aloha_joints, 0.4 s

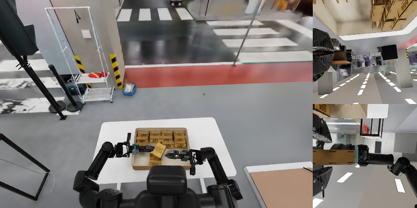R joints -16 -30 11 -81 86 -78 -36, 376 -44 220, 9 98 15, -8 -14 99, 49. L joints -37 45 -38 -81 120 68 -13, 415 42 228, 5 -99 -15, -9 -15 98, 3. Camera -98 42 1249, 69 -3 -72, -5 -100 -1
[-0.647, 0.781, -0.657, -1.415, 2.103, 1.192, -0.228, 0.03, -0.287, -0.527, 0.187, -1.422, 1.506, -1.358, -0.634, 0.52]

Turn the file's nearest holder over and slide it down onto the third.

[-0.647, 0.781, -0.657, -1.415, 2.103, 1.192, -0.228, 0.00, -0.308, -0.554, 0.294, -1.441, 1.417, -1.260, -0.599, 0.44]
